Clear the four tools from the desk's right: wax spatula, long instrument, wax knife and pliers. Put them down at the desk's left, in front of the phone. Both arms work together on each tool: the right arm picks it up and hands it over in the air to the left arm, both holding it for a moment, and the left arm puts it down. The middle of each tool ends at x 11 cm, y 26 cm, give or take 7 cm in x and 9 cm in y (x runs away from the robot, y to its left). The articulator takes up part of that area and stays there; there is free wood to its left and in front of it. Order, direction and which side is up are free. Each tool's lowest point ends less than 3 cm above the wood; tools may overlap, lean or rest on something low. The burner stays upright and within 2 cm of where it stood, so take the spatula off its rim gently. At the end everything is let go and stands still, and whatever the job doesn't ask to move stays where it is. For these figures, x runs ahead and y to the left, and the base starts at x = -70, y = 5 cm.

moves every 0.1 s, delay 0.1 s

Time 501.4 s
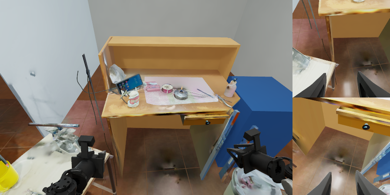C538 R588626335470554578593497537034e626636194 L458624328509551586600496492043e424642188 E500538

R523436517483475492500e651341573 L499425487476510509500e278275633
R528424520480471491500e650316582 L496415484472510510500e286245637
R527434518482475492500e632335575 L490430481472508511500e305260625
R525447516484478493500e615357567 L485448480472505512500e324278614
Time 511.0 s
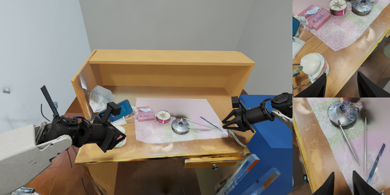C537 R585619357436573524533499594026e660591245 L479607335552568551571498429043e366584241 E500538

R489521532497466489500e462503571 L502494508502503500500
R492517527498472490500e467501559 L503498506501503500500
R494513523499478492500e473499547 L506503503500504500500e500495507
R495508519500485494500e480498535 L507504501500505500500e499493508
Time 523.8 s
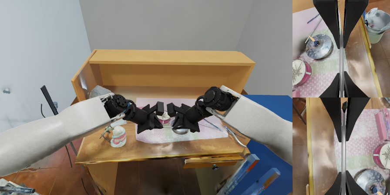C537 R530616350449584519503480598009e639597274 L517614350577562511497521402006e388585280 E500538

R500502499500500500520
hold
hold
hold
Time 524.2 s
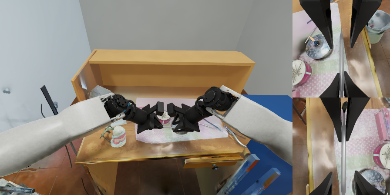C537 R530616350449584519503480598031e640597274 L517614350577562511497521402006e388585280 E500538

hold
R505495499 L499502500
R511489498 L497502500
R520487500500502500500 L487502499499495499495
R527487504499504500500 L477502497499490499495
R529494508498505501500 L465505495498485499495
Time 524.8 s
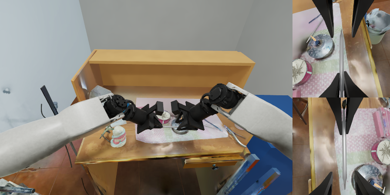C537 R534612350449584519504480598031e642595272 L516614350577562514501521402006e387585278 E500538

R527500510497506501500 L459506494497483498495
R519502508497505501500 L468506495498488499495
R519507508497505501500 L468507494498488499495
R521508509496505502500 L466504495498485498495
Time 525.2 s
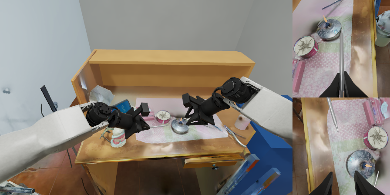C537 R543609353449583521511482598031e646593269 L503614350575560528521519404006e378585266 E500538

R517508508497505501500 L473504492498489498495e484502471
R521507510497505501500 L467508494498488500495e484500469
R521507511497505501500e508495494 L464508495498484499495
R517507508497505501500e507494496 L474507490497489498495
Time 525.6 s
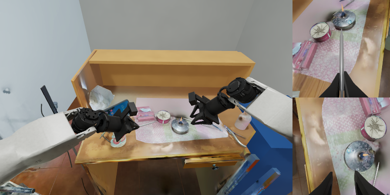C537 R550611356448583520517487598031e648593267 L492613349570558542540517410006e372584256 E500538

R521506511498506500500 L468508492497488499495
R522504512497506501500 L463504496498484499495
R518503510498504501500 L472502494499488499495
R520506511498505501500 L470506492498488499495
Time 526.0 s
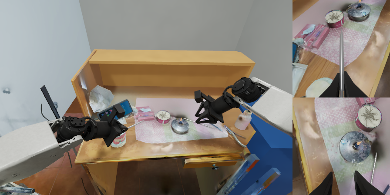C537 R557612360448583520524491597031e650591265 L479614347562558552557513419006e366580246 E500538

R521506511497506502500 L466504494498485498495
R517506508497504502500 L474503493498489498495
R519508509497505501500 L468504494499488499495
R521507510497506501500 L464503495499485499495
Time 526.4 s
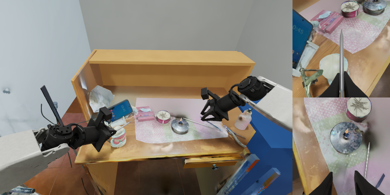C537 R563613364448583521530495595031e651591264 L468615346554558561571509430006e361574237 E500538

R517506508497505501500e505494498 L473503493498489499495
R520508509497505501500e506493498 L470507494498488499495
R523507511497505501500 L466508496499484498495
R519503511498505501500 L475509494498488498495
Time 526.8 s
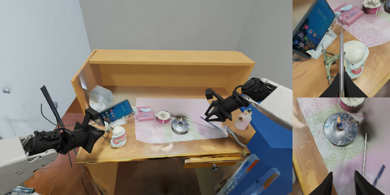C537 R570617366447583520536500593031e653589263 L456616345542557570583506445006e359568231 E500538

R519506509498505501500 L479519495498488499495
R520510508498506502500 L483529497499485498495
R515510506498504501500 L491527495498489498495
R517517504497504501500 L499531494497491498495
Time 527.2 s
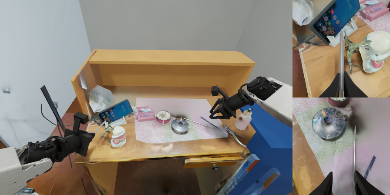C537 R577617370447582522542503591031e653589262 L447622344529558577593504462006e358566227 E500538

R515516503497504501500 L501529499498489498495
R514517501498504501500e505498495 L503527500499489498495e507529505
R509512501e505495497 L504519498499495498495e505522502
R509508500 L502521496499497499495e503516499
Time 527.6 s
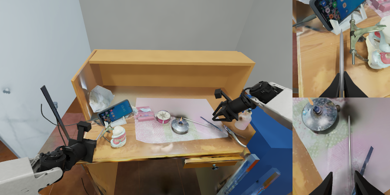C537 R581623371447582522547507588031e654589261 L447631344520558579597501474006e359573229 E500538

R508504503 L500524496
R507505503 L500519498
R507507501 L501512500
R506507501 L500509501
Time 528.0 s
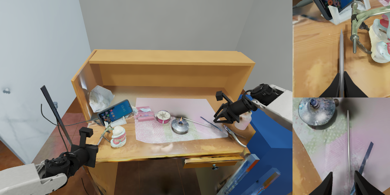C537 R583625371447582522547507588031e655588260 L447637343519559578597500476006e360577229 E500538

R505508500 L500510500
R505508500 L501510499
R505507500e503495500 L501511499
R505507500e503495500 L501510499
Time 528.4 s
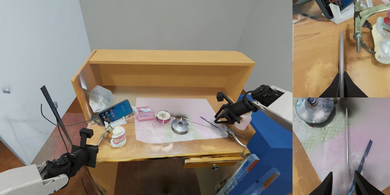C537 R585627371446581522547507588031e655588259 L447640343518559579597501477006e361578229 E500538

R506503501 L501506500
R504497504 L501503499
R503498503 L501503499
R501500501 L501503499
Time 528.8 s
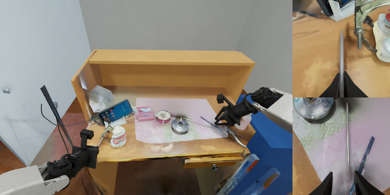C537 R585628371447582522547507588031e656587259 L447641344518559579597501477006e361579229 E500538

L501503499
R502501501 L500503499
R502501501 L501503500
L501502500
L500502500
L500502500
hold
L500502500
hold
R494507504 L500502500500500500514
R489513508 L500502500500500500512
R482519512499499500500 L500490500500500500509
R476523512 L498477500
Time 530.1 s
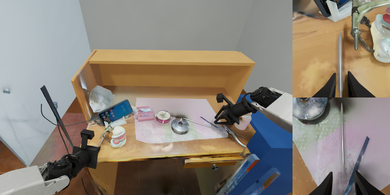C537 R585630373447582523548506587031e654588260 L448641343520558579597500476017e361578229 E500538

R478522510 L499467499499501501500
R482519507 L498457503501503501500
R489514504 L497466504
R494513503 L502471502500507501500
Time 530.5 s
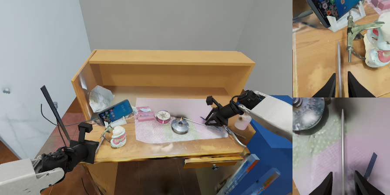C537 R577637378447582522547507588031e649593266 L448627344521559578597500474017e359573229 E500538

R496513502500499500500 L507472500498511502500
R497513501e498501503 L507472501498511502500
R495511499e499500503 L506474504500508502500
R496507498 L507481504500507501500
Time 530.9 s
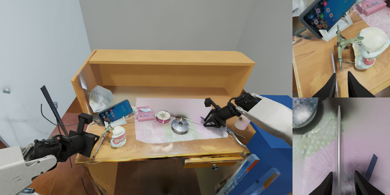C537 R577641378447582522546506588031e648593266 L451620344531562572592500461017e358569229 E500538

R498504500 L508487502499506500500
R497505499 L506490502500505501500
R498506499 L504491502500504501500
R497506499 L504492503
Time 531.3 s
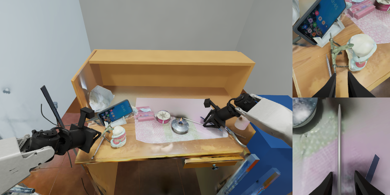C537 R577641379447582522546506588031e648593267 L454616343536564567588500453017e359568230 E500538

R497506499 L504492503501502500500
R497506498 L505494502500503500500
R497506498 L505494502500503501500
R497506499 L503493503
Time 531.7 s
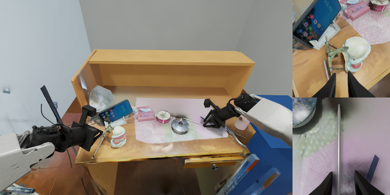C537 R577641379447582522546506588031e648593267 L456614344538565566587499450017e359569231 E500538

R497505499e500498502 L503495502
R497505499e501498502 L501498501
R497506498
R497505498
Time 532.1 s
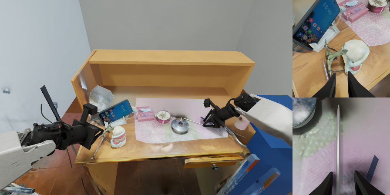C537 R577641379447582522546506588031e648592267 L456613344539565566586500449017e359569232 E500538

R498505498
R498504498
R498504498
R499504498
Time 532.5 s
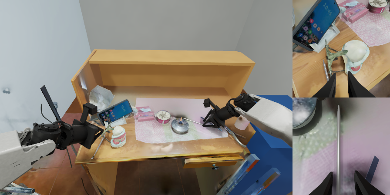C537 R577641379447582522546506588031e648592267 L456612344539564566586500449017e359569232 E500538

R499504499
R499504499
R500504499
R500504499
R499504499
R499504499
R499504499
R499504499
R499503499
R499503499499499500469 L500501500500501500528
R499504499499500500469 L500501500500501500528
R501503503501501499483 L501501500500501499516
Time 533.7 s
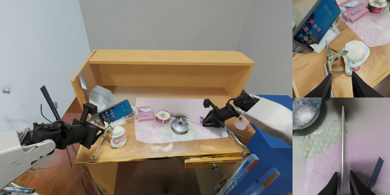C537 R575641378445581520545509589005e648592267 L456612345539564566586500449042e359569232 E500538

R503504504
R503504501
R503503501 L500502500
R503503502 L500502500
